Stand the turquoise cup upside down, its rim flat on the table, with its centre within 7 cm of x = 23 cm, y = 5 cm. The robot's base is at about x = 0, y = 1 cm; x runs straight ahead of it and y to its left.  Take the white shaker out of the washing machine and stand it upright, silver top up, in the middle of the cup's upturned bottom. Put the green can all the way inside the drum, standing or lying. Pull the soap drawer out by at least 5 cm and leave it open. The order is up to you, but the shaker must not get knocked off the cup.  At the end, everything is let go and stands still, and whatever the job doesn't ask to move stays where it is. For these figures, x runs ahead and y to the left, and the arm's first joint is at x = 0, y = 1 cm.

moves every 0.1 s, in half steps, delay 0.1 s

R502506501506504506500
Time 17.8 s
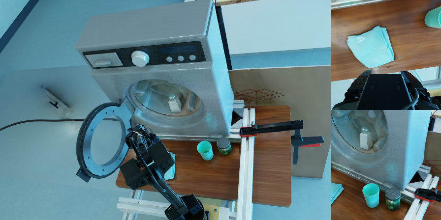C549 R426703360507600494408508538049

R504510508514508515500
R509518511527522526500
R513524517539532534500
R524530516543544531500
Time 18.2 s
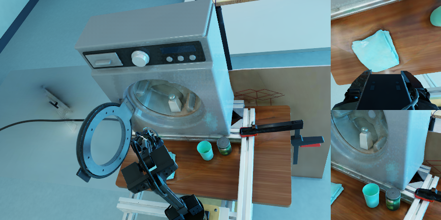C549 R427708361490599512415485550049

R532534517544554527500
R536532512542552514500
R539530509538550500500
R538526506535538482500
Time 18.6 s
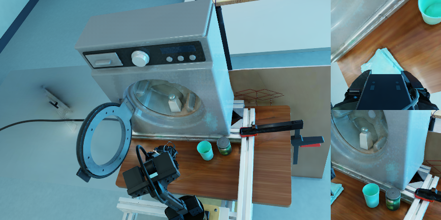C549 R433714366489587548444454569049

R542528501530532466500
R541524503528522448500
R539520504526514435500
R537516502520508425500
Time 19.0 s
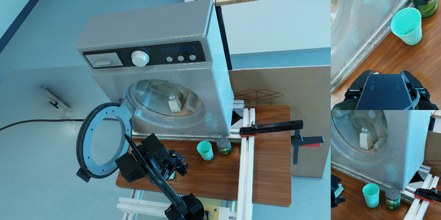C549 R443719367528571565444457571049

R536516499516508419500
R536514499514510418500
R530512499512512420500
R530514504512516432500
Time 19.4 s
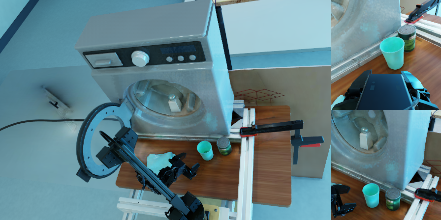C549 R453721366567536565435487575049

R531518508512516443500
R527518513509510467500
R522520516501504490500
R513510511
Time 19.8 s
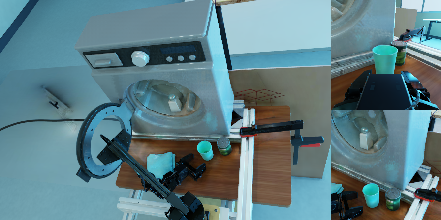C549 R459724367577515561438500578049

R502502507
R498500506
R498500506
R498498506
R498498506
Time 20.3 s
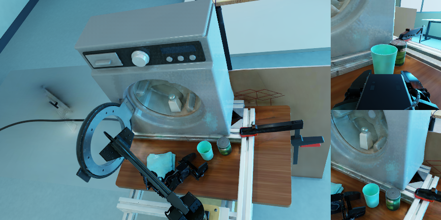C549 R460725368578515561438500579049

hold
hold
hold
hold
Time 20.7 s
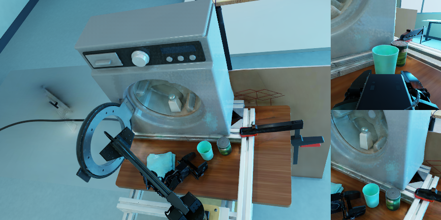C549 R460725368578514561438500579049

R503504503
R506508506
R517512512
R522512518
R520508511
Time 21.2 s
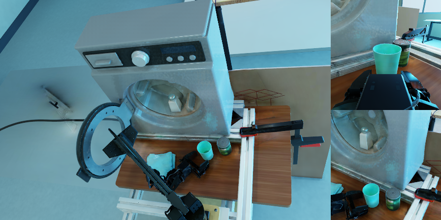C549 R462727371577514562438500578049

R515502511
R513498513
R513496511
R509498511
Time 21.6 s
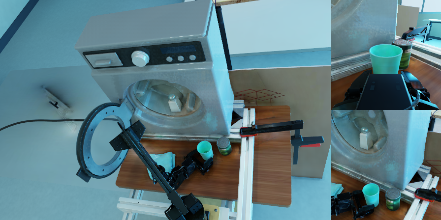C549 R465727373578514561438499579049

R510498509503500499500
R510498509
R510498509
R506498506
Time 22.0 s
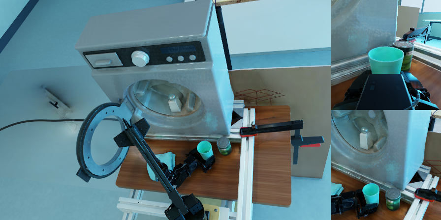C549 R466727375578513562438498578049

R504498501
hold
hold
R500498500498500499484
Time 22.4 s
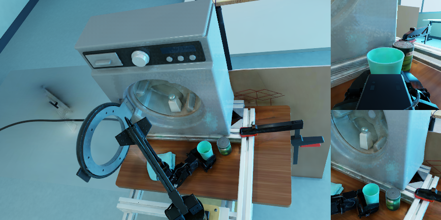C549 R467727375578513561438497579049

R500498500498500499484
R500500500498500499489
R500500500498500499489
R500500500498500499489
